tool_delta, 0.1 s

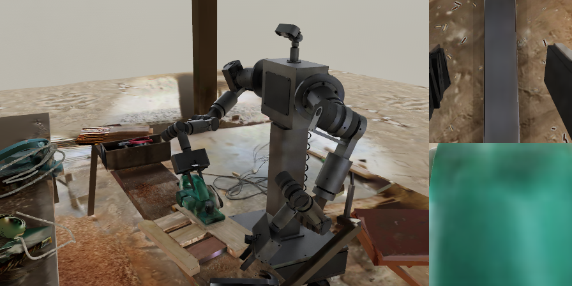R -72 773 1545, 32 77 -55, -87 0 -50, 42. L 101 824 1074, -57 82 2, 4 0 100, 47. Camera 935, 0 34 94, 100 0 0

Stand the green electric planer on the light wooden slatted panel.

R503500503501501499458 L500500500500500500499
